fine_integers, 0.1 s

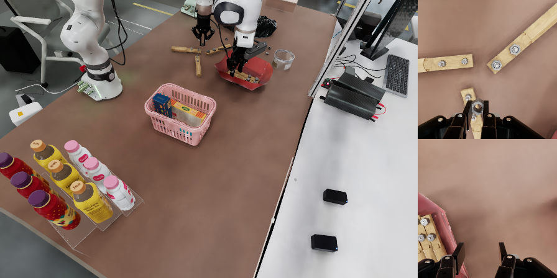R 598 -248 180, -1 0 -100, -37 -93 1, 50. L 290 2 107, 1 0 -100, 95 30 1, 19. Camera 847 -1137 852, -22 55 -80, 89 45 6
59837,-24847,17961,30808,-5880,-83,5019,28956,176,10691,18539,25223,35,1891

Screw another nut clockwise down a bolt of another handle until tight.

59841,-24844,17969,30800,-5884,-74,5044,27365,-1766,10237,16712,26619,25,0
